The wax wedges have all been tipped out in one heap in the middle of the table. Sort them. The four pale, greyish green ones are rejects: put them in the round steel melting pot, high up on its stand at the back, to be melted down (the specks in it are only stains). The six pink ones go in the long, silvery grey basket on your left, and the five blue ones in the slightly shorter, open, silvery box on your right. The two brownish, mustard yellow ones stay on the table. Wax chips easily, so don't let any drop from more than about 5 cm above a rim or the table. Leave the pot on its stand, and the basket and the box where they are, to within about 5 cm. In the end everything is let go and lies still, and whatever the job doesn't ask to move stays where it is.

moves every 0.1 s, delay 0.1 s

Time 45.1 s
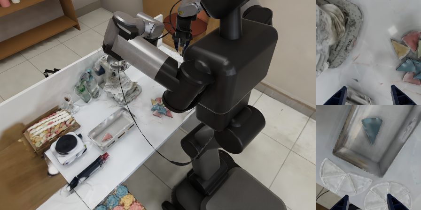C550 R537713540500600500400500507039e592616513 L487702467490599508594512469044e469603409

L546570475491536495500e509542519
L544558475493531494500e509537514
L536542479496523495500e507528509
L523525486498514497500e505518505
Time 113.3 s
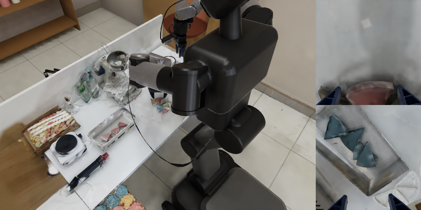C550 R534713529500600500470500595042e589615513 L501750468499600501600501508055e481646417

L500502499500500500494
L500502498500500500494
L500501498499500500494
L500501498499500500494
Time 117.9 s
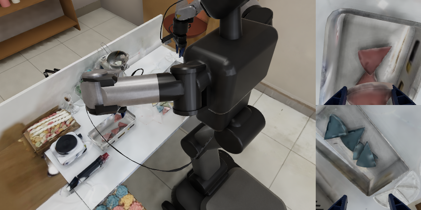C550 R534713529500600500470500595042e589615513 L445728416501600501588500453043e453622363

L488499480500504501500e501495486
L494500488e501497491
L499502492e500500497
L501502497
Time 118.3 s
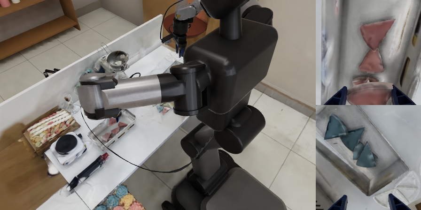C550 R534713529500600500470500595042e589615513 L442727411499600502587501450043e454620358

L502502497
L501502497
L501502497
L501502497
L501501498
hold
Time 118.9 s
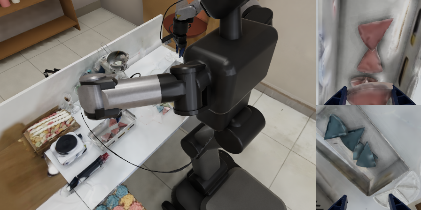C550 R534713529500600500470500595042e589615513 L442728411500600501586501450043e454620358

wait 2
L500506500
L500512500
L500515500
L500515500
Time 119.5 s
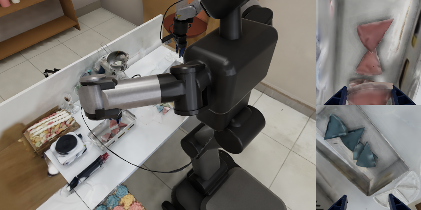C550 R534713529500600500470500595042e589615513 L442731410500600501587501450043e454622359

L500513500
L500513500
L500514501
L500515501
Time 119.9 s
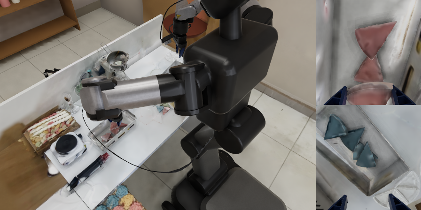C550 R534713529500600500470500595042e589615513 L442737410500600501587501450043e454625360

L500515500
L500509500499501500514
L501504500499501500511
L500500502500500500506
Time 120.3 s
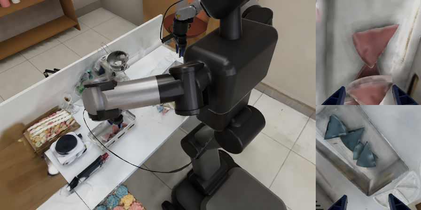C550 R534713529500600500470500595042e589615513 L442741410500600500586500449054e454627362

hold
hold
hold
L501487502
L502474502
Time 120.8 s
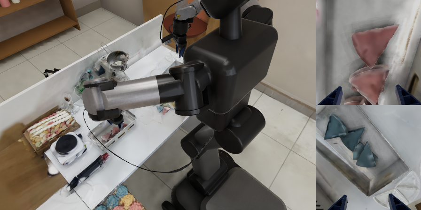C550 R534713529500600500470500595042e589615513 L443739410500600500586500449054e454626361

L507462508
L514457513
L510472511
L502490505
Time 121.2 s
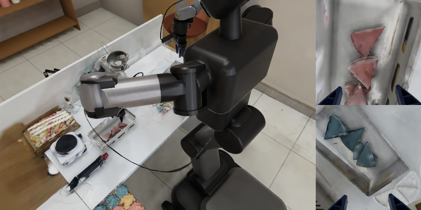C550 R534713529500600500470500595042e589615513 L447726413500600501586500449054e453620360

hold
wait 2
L504500504500503500500e500501503
L516503517500511499500e499505513
L533506535501521497500e499510529
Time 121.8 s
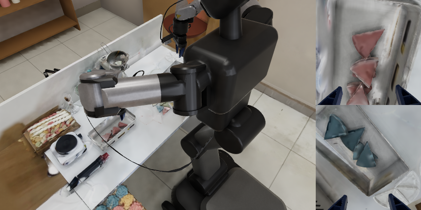C550 R534713529500600500470500595042e589615513 L449726415500600500583500444054e453620363

L549507548502530497500e500513542
L561506553501537498500e504513552
L572504554501543498500e510513561
L578502551502546499500e516511564
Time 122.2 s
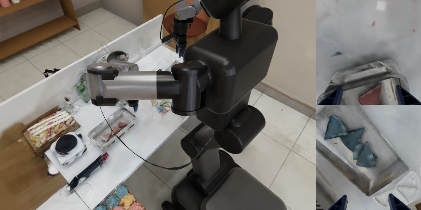C550 R534713529500600500470500595042e589615513 L472728436505600501545499411054e456625381

L578500543502546500500e522508563
L576499533501545502500e527506559
L569498524501541503500e530504553
L559499516501535502500e529502543
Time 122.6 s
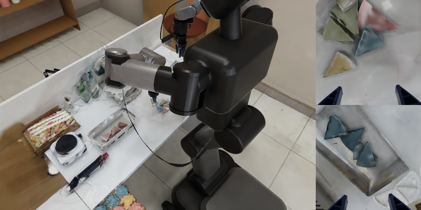C550 R534713529500600500470500595042e589615513 L503728451503600500482501402054e464628403

L543499509501526502500e524500531
L525500504500516502500e516500519
L510500502500507501500e507500508
hold
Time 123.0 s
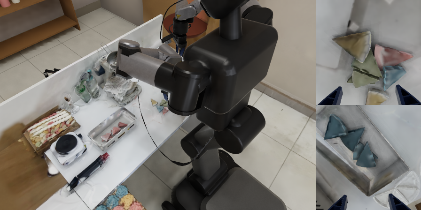C550 R534713529500600500470500595042e589615513 L515728453501600500458500409054e471628413

hold
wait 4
L498503502500505500495
L497506503500510500495
L496509504500514500494
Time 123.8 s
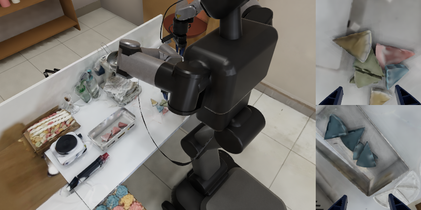C550 R534713529500600500470500595042e589615513 L514729454501600500451501413050e472628414

L496511505500517500500
L495512505500517500500
L495512505500517500500
L495513504499517500500
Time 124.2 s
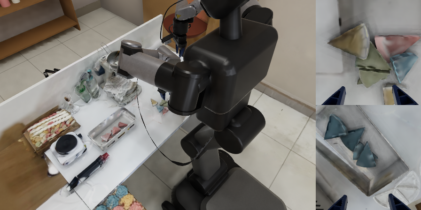C550 R534713529500600500470500595042e589615513 L511733457500600501429501429047e473630415

L495513504499517499500
L496513504500517499500
L496513504500517500500
L497513503499517500500e503515498
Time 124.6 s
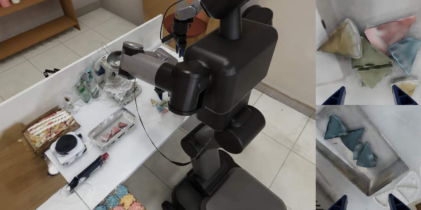C550 R534713529500600500470500595042e589615513 L509738459501600501413501451047e474633415

L498513502499516500500e502516497
L500514502500509499500
L501514502500503499500
L500515500500502499500
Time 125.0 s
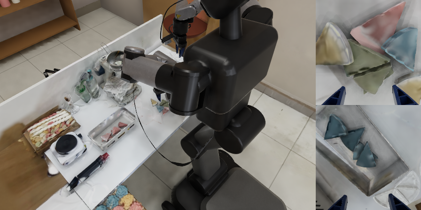C550 R534713529500600500470500595042e589615513 L508743460501600500407500465047e475637415

L501515499
L500514498
L501508498500499500495
L501504498499499500495e501507497
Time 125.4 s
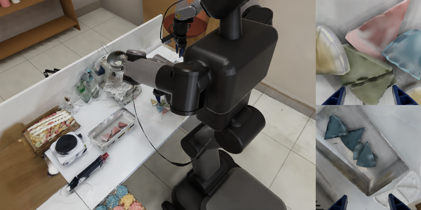C550 R534713529500600500470500595042e589615513 L508748460501600500406501465045e477640415

L502501499499500500494e500506497
L503500500500500499494
L502500500501500499494
L501500500500500499494
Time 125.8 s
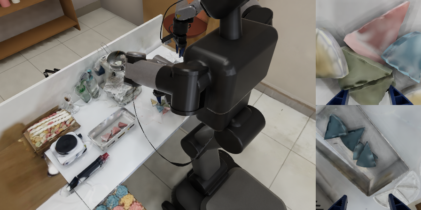C550 R534713529500600500470500595042e589615513 L509748460501600500406501466037e477642415

L500500499500500500494
L500500500500499500494
L501500500500500500494
L500500500500500500494
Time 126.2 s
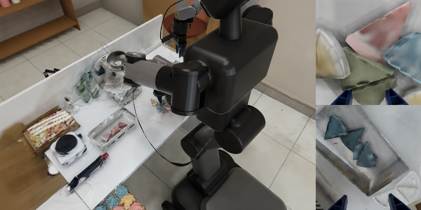C550 R534713529500600500470500595042e589615513 L508748460501600500406501466031e477642414

L500500500500500500495
L500500500500500500495
L500491500500500500507
L500483500
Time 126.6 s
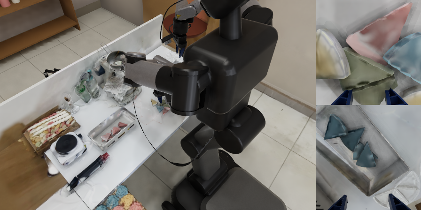C550 R534713529500600500470500595042e589615513 L509747460501600499406501466031e476640414

L500469501
L500459500
L500457500
L500459499
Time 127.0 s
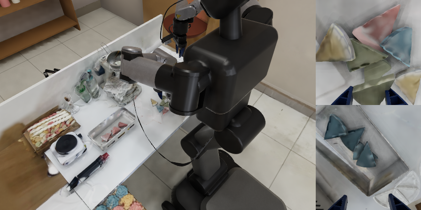C550 R534713529500600500470500595042e589615513 L509733459501600499406501465031e473634413

L500476500
L500491501
hold
hold
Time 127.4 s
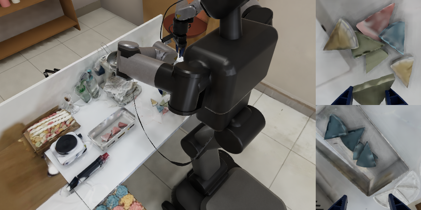C550 R534713529500600500470500595042e589615513 L509727459501600500406501466031e470629413

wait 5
L494492502500494501500
L488484505501487501500
L485476509503483501500
L484474509503482501500
